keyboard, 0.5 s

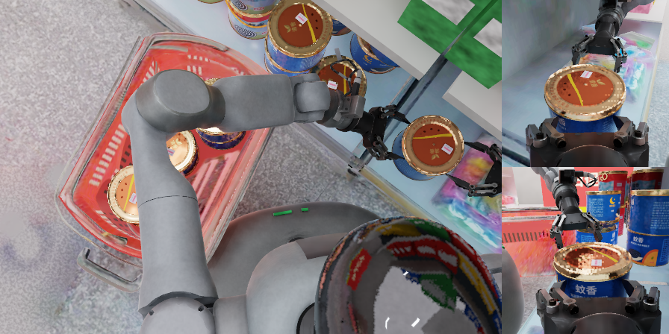R 464 1239 219, -85 26 47, 48 0 88, 83. L 353 1238 260, 82 54 -18, -21 0 -98, 82. Camera 1327, 0 99 16, 100 0 0

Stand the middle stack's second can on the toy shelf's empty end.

R> d14 s6 e1 z12 L> a16 f2 w8 j1 z14
